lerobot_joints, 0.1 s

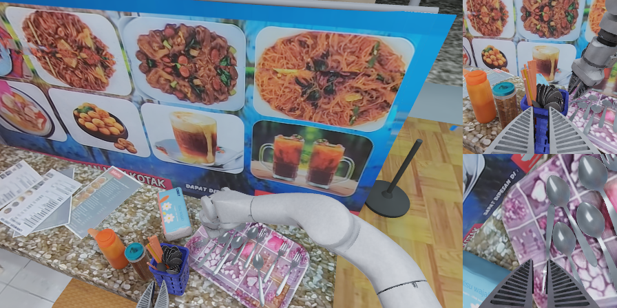R joints 46 8 -125 -66 -138 32 -35, 589 146 60, 30 16 -94, -82 -46 -34, 21. L joints 139 48 -16 -157 -34 -5 40, 336 271 199, 93 3 -37, 4 -100 1, 21. Camera 20 46 1029, 71 1 -70, -1 -100 -3
{"right_j1.pos": 45.7, "right_j2.pos": 7.8, "right_j3.pos": -125.0, "right_j4.pos": -65.7, "right_j5.pos": -137.8, "right_j6.pos": 31.6, "right_j7.pos": -35.0, "right_grip.pos": 17, "left_j1.pos": 138.6, "left_j2.pos": 48.4, "left_j3.pos": -16.3, "left_j4.pos": -157.2, "left_j5.pos": -33.7, "left_j6.pos": -5.3, "left_j7.pos": 39.8, "left_grip.pos": 18}

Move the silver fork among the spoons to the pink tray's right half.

{"right_j1.pos": 45.3, "right_j2.pos": 7.4, "right_j3.pos": -124.5, "right_j4.pos": -65.9, "right_j5.pos": -138.3, "right_j6.pos": 32.3, "right_j7.pos": -35.3, "right_grip.pos": 18, "left_j1.pos": 138.6, "left_j2.pos": 48.4, "left_j3.pos": -16.3, "left_j4.pos": -157.2, "left_j5.pos": -33.7, "left_j6.pos": -5.3, "left_j7.pos": 39.8, "left_grip.pos": 18}
